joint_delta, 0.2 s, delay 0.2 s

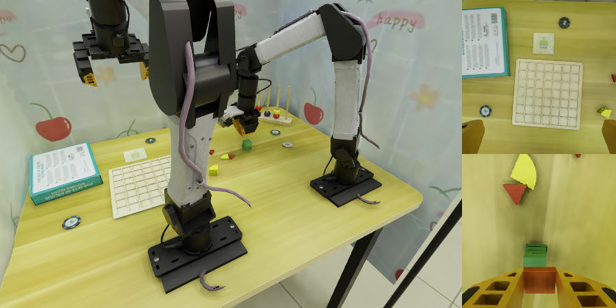R joints 30 102 73 -56 1 -65, 294 -62 74, 8 4 -100, 99 9 8, 24. L joints 14 77 99 -84 5 12, 274 281 312, 47 2 -88, 2 -100 -2, 94. Camera -331 327 474, 73 -40 -56, -48 -88 0

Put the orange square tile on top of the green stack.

R477488499498496533495
